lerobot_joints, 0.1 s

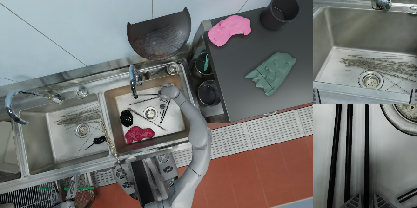R joints 53 -51 -134 -71 -5 37 52, 529 -367 16, 1 -1 -100, 56 83 0, 13. L joints 114 16 -127 -167 -145 69 20, 253 342 327, 80 1 -60, 3 -100 1, 119. Camera 412 -264 1249, 8 -3 -100, -35 -94 0
{"right_j1.pos": 53.3, "right_j2.pos": -51.0, "right_j3.pos": -134.4, "right_j4.pos": -71.4, "right_j5.pos": -5.2, "right_j6.pos": 37.1, "right_j7.pos": 52.1, "right_grip.pos": 11, "left_j1.pos": 114.5, "left_j2.pos": 16.1, "left_j3.pos": -127.4, "left_j4.pos": -166.8, "left_j5.pos": -144.6, "left_j6.pos": 69.0, "left_j7.pos": 20.2, "left_grip.pos": 99}

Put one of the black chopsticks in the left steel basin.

{"right_j1.pos": 53.3, "right_j2.pos": -50.9, "right_j3.pos": -134.3, "right_j4.pos": -71.4, "right_j5.pos": -5.2, "right_j6.pos": 37.1, "right_j7.pos": 52.1, "right_grip.pos": 1, "left_j1.pos": 114.5, "left_j2.pos": 16.1, "left_j3.pos": -127.4, "left_j4.pos": -166.8, "left_j5.pos": -144.6, "left_j6.pos": 69.0, "left_j7.pos": 20.2, "left_grip.pos": 99}
